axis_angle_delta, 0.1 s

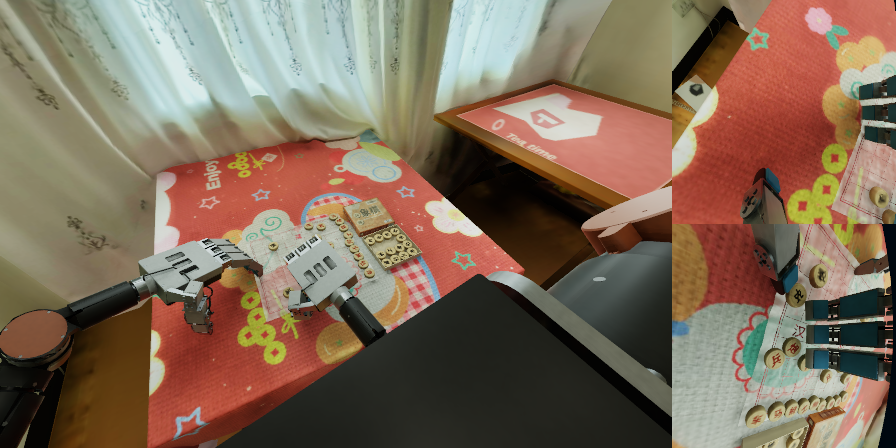R 461 -151 14, 10 -13 -99, -87 46 -15, 23, tips -98 -67 135, -92 -100 129, -68 -119 127, -42 -134 123. L 526 47 32, -3 24 -97, 78 -60 -17, 145, tips -104 36 147, -159 207 125, -127 221 126, -95 234 127. Base. Head -32 46. Camera 120 -32 613, 60 -36 -71, -52 -85 0

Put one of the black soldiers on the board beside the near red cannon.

right position: 0.0 0.0 0.1; rotation: -0.90 0.10 0.42 0.1; gripper: 2.8; thumb: 0.0 0.0 0.0; index: -0.1 -0.2 0.1; middle: 0.0 0.0 0.0; ring: 0.0 0.0 0.0
left position: 0.0 0.0 0.0; rotation: 0.94 0.29 -0.19 0.1; gripper: 14.4; thumb: -0.1 0.0 0.0; index: 0.0 0.0 0.0; middle: 0.0 0.0 0.0; ring: 0.0 0.0 0.0
base: 0.0 0.0 0.0
head: 0.2 -0.1
